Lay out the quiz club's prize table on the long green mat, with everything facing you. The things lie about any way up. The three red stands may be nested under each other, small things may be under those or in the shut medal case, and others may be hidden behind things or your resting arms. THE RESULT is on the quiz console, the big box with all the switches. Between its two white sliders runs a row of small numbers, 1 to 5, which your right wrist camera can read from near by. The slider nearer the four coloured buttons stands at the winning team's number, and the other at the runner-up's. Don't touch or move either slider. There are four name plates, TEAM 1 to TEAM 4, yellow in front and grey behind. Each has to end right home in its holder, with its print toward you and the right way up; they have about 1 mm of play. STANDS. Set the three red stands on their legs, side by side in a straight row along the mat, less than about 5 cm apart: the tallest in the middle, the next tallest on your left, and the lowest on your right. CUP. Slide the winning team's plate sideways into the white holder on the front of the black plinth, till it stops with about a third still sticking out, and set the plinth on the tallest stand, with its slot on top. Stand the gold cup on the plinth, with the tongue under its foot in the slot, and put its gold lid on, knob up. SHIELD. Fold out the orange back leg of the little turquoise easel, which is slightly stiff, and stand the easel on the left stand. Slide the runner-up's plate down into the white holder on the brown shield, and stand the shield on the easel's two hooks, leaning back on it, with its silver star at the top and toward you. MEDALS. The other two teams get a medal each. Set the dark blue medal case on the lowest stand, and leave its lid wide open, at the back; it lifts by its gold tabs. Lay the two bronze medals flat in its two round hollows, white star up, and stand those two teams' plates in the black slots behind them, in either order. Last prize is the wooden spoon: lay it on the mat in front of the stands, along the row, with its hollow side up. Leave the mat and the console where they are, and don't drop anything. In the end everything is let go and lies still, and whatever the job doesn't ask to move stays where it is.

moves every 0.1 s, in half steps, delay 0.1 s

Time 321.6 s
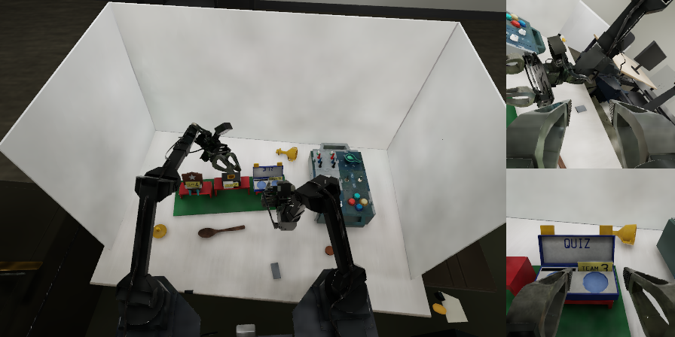C555 R527741406493527596600501507062 L488703389573520434541564565042

R519432483498502497500
R523422485
R519448488
R526452488494502495500
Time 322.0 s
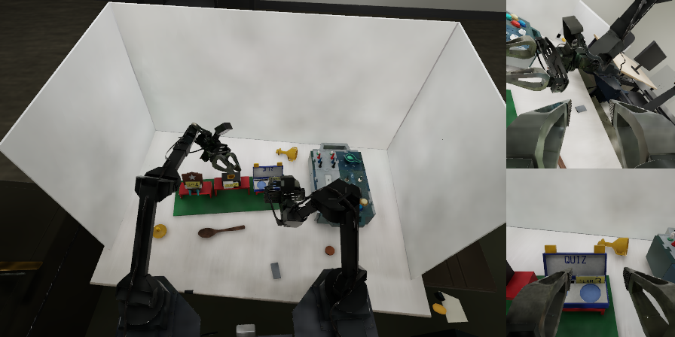C555 R529729404493527596600501507062 L488703389573520434541564565042

R537446486490500490500
R539442488491500492500
R545450496482496486500
R548458501474492479500
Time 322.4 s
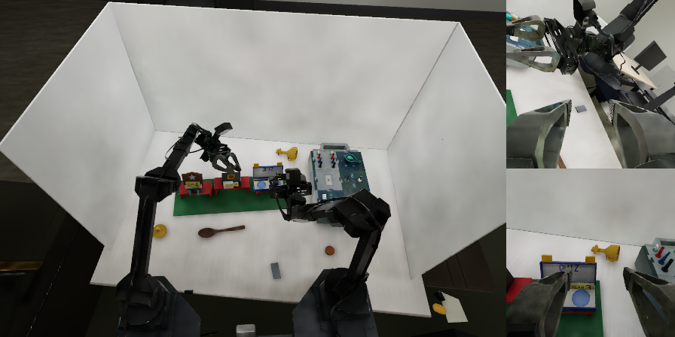C555 R534719403494531595600496508062 L488703389573520434541564565042

R546464508470486478500
R539466515471482479500
R527468515475476481500 L522512486507504502505
R520470513481474485500 L547524472513508507505
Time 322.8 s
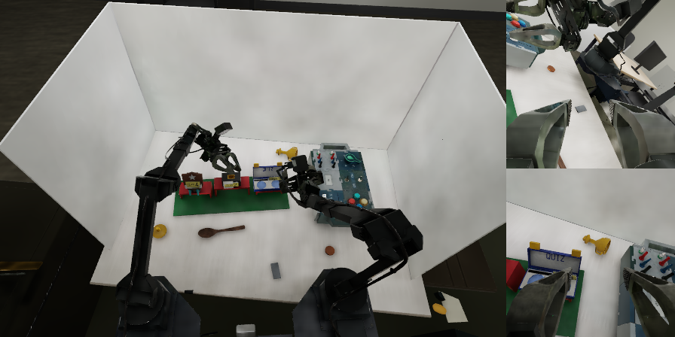C555 R542714403491549587597483520062 L489703389573521435541564565043

R514476509484480489500 L553524467513510507500
R512480503489480489500 L557528459514512509500
R508480501490478490500 L556534455517512509500
R513480500490476490500 L558538453520514513500
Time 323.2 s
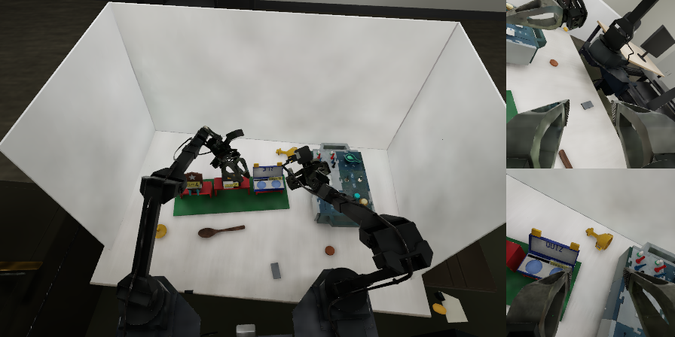C555 R544711404484559579591478535062 L497708384568530433542560569047

R512482503495484494500 L540526464513510510500
R512486496494482495500 L538526461516512508500
R513486490494478495500 L538532454520514507500
R517486489492480496500 L539536452520514510500
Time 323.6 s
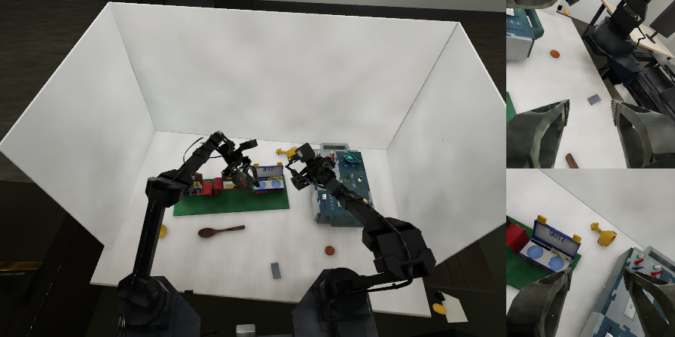C555 R547710402478564573583474548062 L505714378561541432543554572047

R519488485491476494500 L542538443523520510500
R519490478490470493500 L543540437526524511500
R515492481492476493500 L531532451520518507500
R519492475492472493500 L527534447522522506500
